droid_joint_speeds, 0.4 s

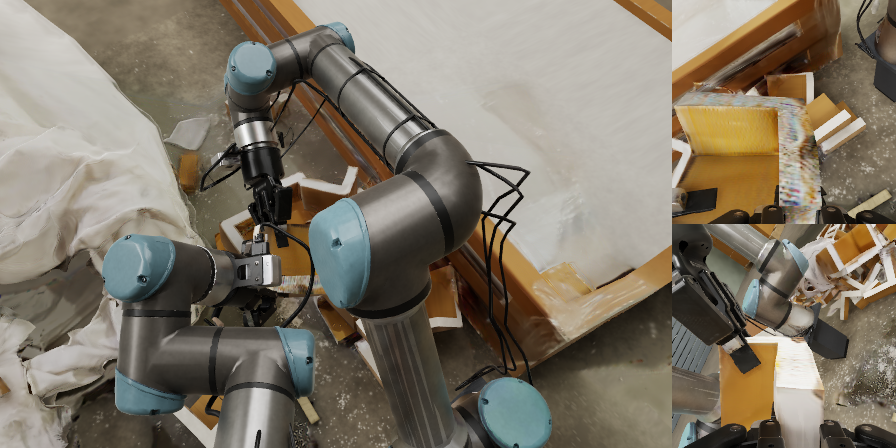R joints 80 -55 64 -33 -76 68, 460 -106 474, -83 39 -40, 52 28 -81, 21. L joints 50 -101 117 -125 -114 -95, 379 -53 498, -2 -51 -86, -78 55 -30, 21. Camera 57 83 1257, 40 -32 -86, -62 -78 0

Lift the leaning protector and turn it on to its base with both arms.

[0.03, 0.06, -0.03, 0.07, -0.04, 0.02, 1.00, 0.03, 0.01, -0.01, 0.03, -0.07, -0.06, 1.00]
